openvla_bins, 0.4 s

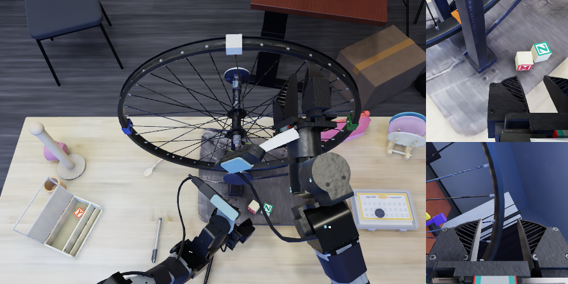R 153 -121 621, -2 -98 19, 32 -19 -93, 56. L 90 217 1049, 58 -31 75, 74 58 -34, 44. Camera 1117, -3 -48 -88

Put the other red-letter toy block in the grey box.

128 128 128 128 128 128 148 133 126 133 129 130 127 119
